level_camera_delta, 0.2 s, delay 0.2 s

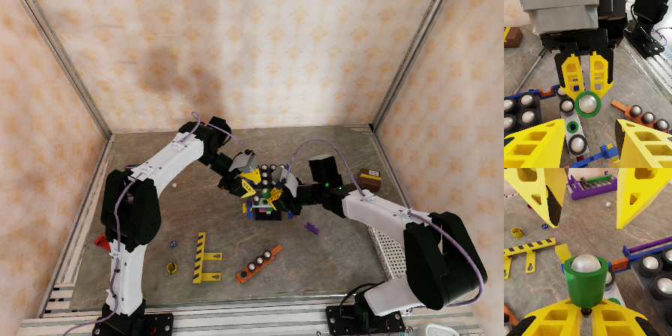R 69 675 424, -85 49 19, 25 6 97, 7. L 17 631 440, 82 50 -29, -32 -2 -95, 41. Camera 833, 1 78 62, 100 -2 0

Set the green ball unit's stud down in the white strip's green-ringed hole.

R501504498499500500493 L500500500500500500501
